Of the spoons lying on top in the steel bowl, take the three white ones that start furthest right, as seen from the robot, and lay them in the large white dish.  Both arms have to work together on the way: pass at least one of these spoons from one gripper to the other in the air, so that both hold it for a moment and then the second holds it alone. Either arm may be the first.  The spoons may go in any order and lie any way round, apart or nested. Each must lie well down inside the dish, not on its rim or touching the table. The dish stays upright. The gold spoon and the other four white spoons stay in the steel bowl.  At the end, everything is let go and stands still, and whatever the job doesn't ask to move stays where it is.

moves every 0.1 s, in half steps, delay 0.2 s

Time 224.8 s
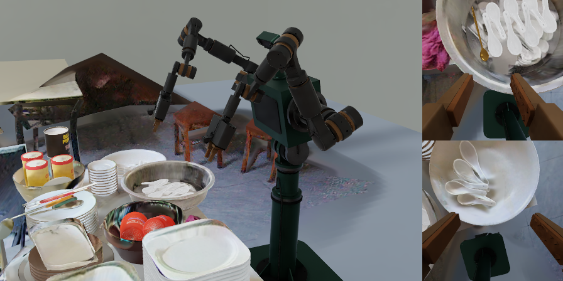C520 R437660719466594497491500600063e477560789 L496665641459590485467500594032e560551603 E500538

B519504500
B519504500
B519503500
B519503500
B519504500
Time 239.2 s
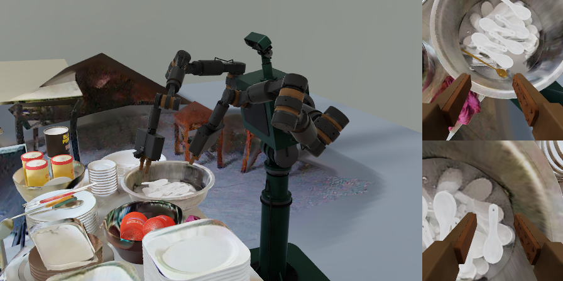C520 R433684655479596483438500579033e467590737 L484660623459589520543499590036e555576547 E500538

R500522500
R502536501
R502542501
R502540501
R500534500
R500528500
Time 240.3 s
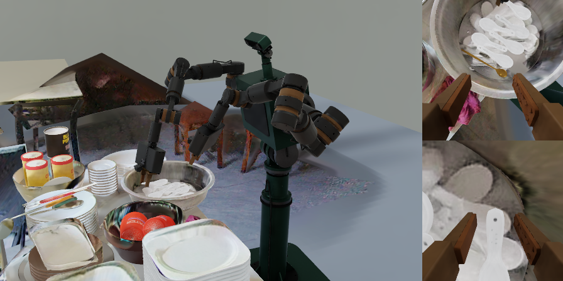C520 R433698655479596483438500579033e466597735 L484660623459589520543499590036e555576547 E500538

R499500502500498500485
R500500500500500500494
R500500500500500500494
R500498500500500500494
R500488500
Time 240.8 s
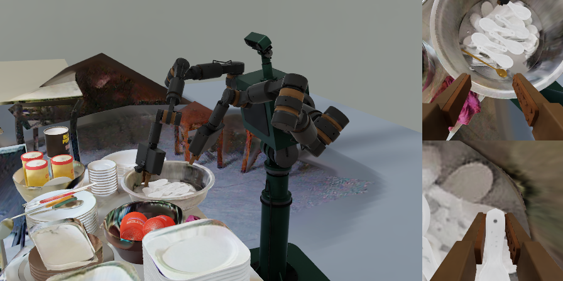C520 R433699655478596483438500579015e466597735 L484660623459589520543499590036e555576547 E500538

R500480500
R499458502
R499440504
R496430505
R495428509
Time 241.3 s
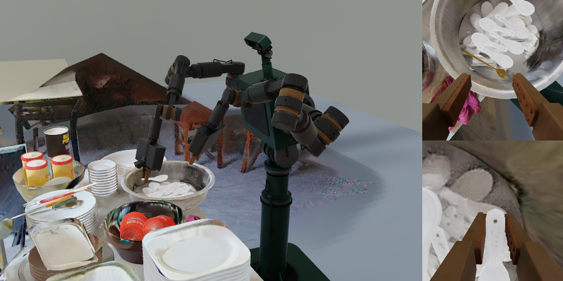C520 R433690655478596483438500579015e466593737 L484660623459589520543499590036e555576547 E500538

R495448509
R495466507
R497482503
hold
hold
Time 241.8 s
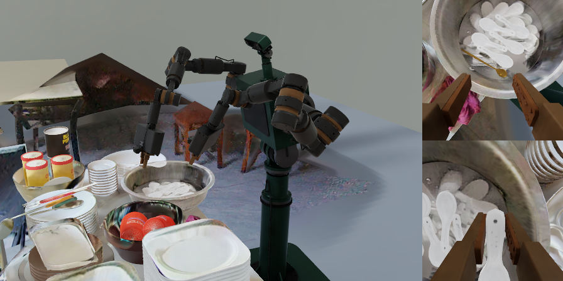C520 R433679657478596483438500579015e466586741 L484660623459589520543499590036e555576547 E500538

hold
R490498516
R481494529
R457490559
R440488583500502500490
R432494599500506500490
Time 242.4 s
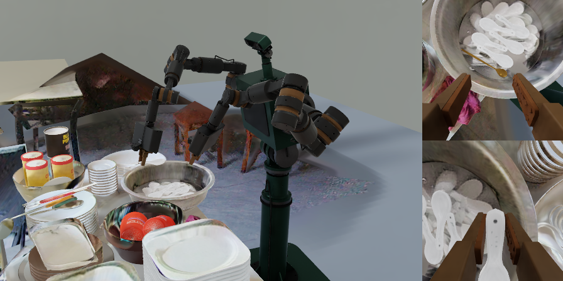C520 R429678663479596483438500578015e463584747 L485660623459589520543499590036e556576547 E500538

R425496607500510500490
R422504608500510500490
R422510608500510500490
R429524602500512500490
R433534597500512500490
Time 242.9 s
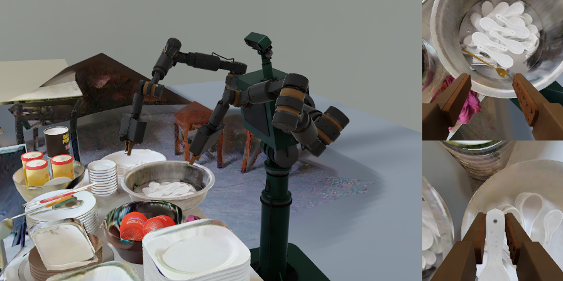C520 R409678691477596484443500583014e454581766 L485660623459589520543499590036e556576547 E500538

R448552579500510500490
R460566558500510500490
R478570537501510498490
R489568517500508500490
R495560507
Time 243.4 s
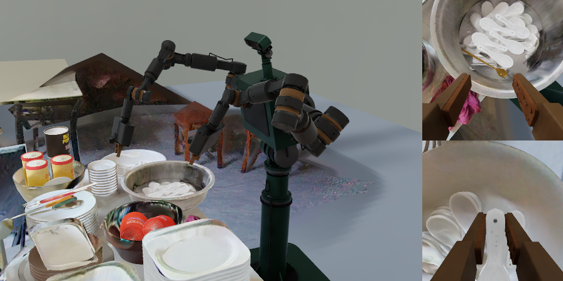C520 R396692709476596486452500588014e448586777 L485660623459589520543499590036e556576547 E500538

R501550504
R501532503
R499520502e493518502
R500510500e494512504
R503504499
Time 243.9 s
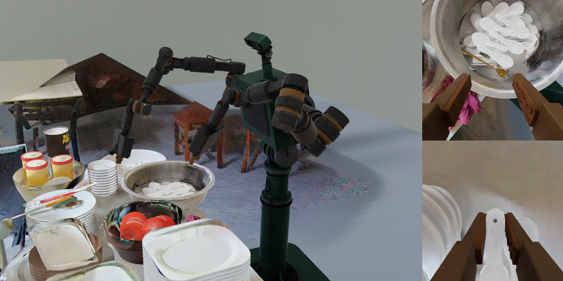C520 R395703710475596487453500588014e446592775 L485660623459589520543499590036e556576547 E500538

hold
hold
R500498500500502500514
R500498500500502500513
R500498500500500500508
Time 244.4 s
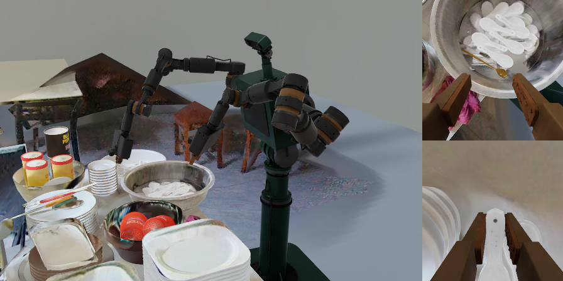C520 R395704710475596487454500589019e446593775 L485660623459589520543499590036e556576547 E500538

hold
R500482500
R500462500
R513432481
R527412465
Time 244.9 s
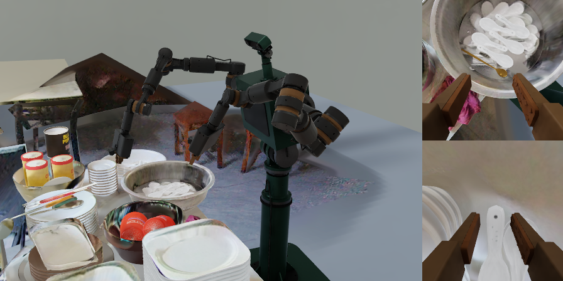C520 R395700710475596487454500589027e447590774 L485660623459589520543499590036e555576547 E500538

R548426437500498500500
R568442412500496500500
R577460402500492500500
R581474399500492500500
R581482397500490500500
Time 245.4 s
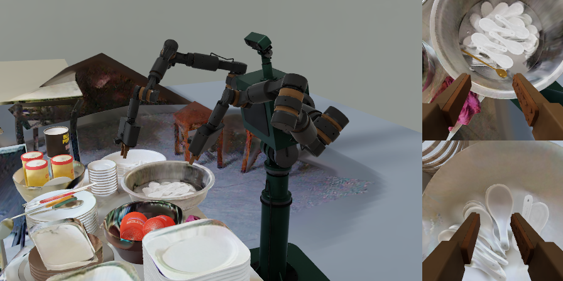C520 R410684693476596487452500588027e454582766 L484660623459589520544499590036e555576547 E500538

R581486397500488500500
R581492397500490500500
R584496396500488500500e535522425
R583500400500488500505e539526427
R578504407500490500505
